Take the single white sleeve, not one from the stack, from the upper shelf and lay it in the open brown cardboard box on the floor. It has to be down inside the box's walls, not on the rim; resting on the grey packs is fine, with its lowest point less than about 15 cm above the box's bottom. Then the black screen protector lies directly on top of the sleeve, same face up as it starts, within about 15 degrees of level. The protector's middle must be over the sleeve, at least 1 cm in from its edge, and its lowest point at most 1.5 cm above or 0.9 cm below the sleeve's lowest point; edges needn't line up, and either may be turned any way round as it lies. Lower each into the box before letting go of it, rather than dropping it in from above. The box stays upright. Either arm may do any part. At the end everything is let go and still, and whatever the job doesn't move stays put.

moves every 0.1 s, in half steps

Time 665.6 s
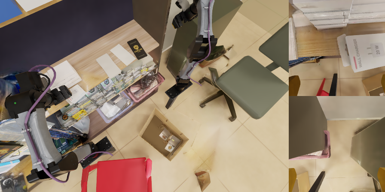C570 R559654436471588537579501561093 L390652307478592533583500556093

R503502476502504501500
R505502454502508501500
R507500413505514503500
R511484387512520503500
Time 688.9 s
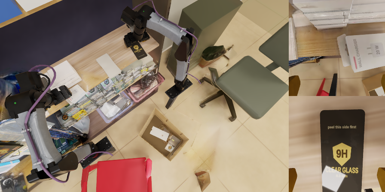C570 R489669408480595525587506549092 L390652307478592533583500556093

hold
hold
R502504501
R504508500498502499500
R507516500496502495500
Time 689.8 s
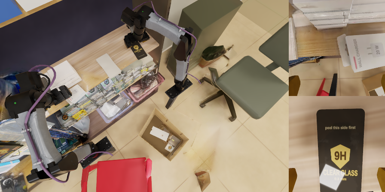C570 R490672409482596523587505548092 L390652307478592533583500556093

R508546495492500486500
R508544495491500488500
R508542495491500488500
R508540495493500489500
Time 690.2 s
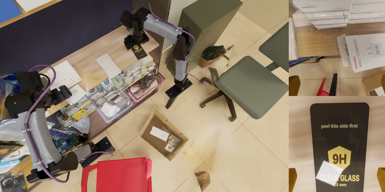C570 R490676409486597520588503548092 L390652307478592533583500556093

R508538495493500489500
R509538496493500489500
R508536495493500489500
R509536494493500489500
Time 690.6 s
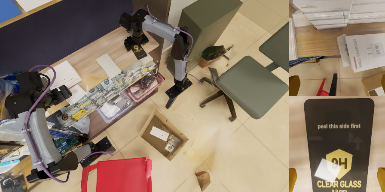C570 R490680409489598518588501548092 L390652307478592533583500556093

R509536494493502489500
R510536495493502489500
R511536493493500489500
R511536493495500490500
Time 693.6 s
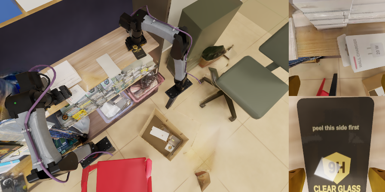C570 R489680409489598518588501548071 L390652307478592533583500556093

R511414493508498510500
R519414462509494508500
R527424430509492505500
R535446385507486500500
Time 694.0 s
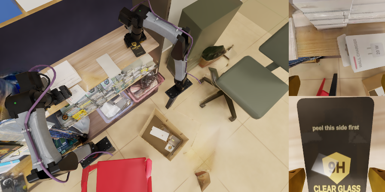C570 R487671406482596521585505552071 L390652307478592533583500556093

R538452357509484501500
R549468340510486499500
R551478341513490498500
R556492344511494497500
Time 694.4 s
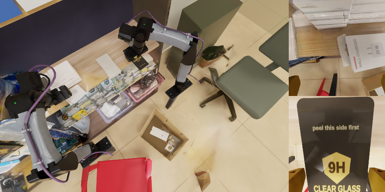C570 R489667378478596519575504565071 L390652307478592533583500556093

R562500350510496499500
R571508358508500498500
R577512364507502500500
R578516369507502500500
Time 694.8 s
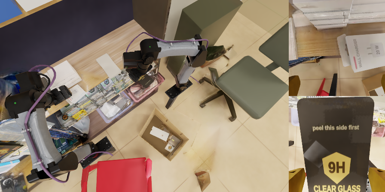C570 R495671349479596517567502574071 L390652307478592533583500556093

R580522373504504500500
R580524378504504500500
R579524379504504500500
R573526381503504502500
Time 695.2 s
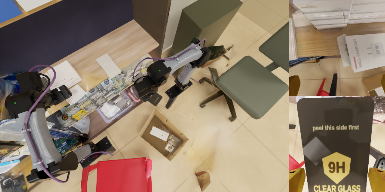C570 R506676323479597513559502581071 L390652307478592533583500556093

R569536380504504500500
R564554384506502499500
R559564381503502499500
R554578385499500502500
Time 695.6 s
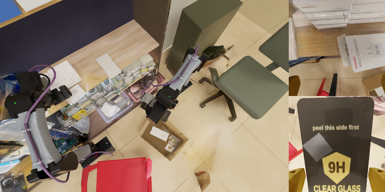C570 R517686301481597513553498585071 L390652307478592533583500556093

R553592387497500501500
R553612401497500501500
R550626411494498501500
R545642434493498503500
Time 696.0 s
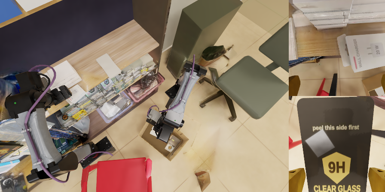C570 R526705286482597514547496588071 L390652307478592533583500556093

R540650447491500504500
R532656463491500504500
R527658472490500505500
R524660477488500504500
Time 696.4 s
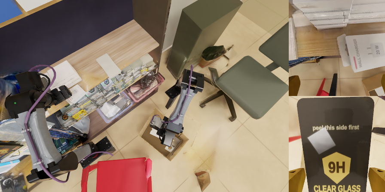C570 R531731284483597515545494589071 L390652307478592533583500556093

R524660477487500506500
R522662476487500506500
R520662475487500506500
R515662476487500506500
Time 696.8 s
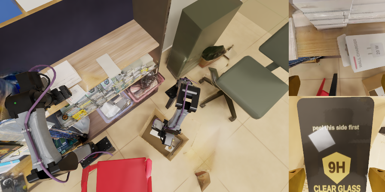C570 R535759285483597515542494590071 L390652307478592533583500556093

R509660477487502506500
R505660480488502504500
R502660478488502504500
R498658468487502506500
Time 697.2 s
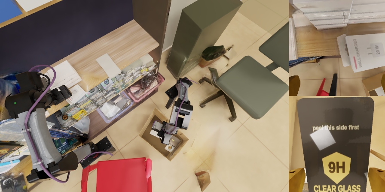C570 R537788287483597515542494591071 L390652307478592533583500556093

R497656463487502506500
R498644468488502504500
R500634477491504504500
R502610485493502503500
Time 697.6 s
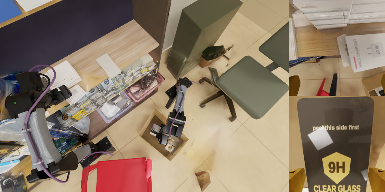C570 R536813284482598511542498591071 L390652307478592533583500556093

R503596488
R504574493
R505564496
R506548499
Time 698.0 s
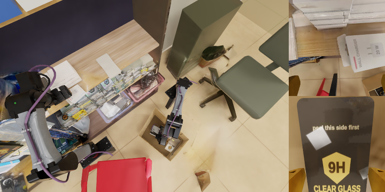C570 R535826282481598508542501591071 L390652307478592533583500556093

R506538501
R507526504
R509520505
R509514508
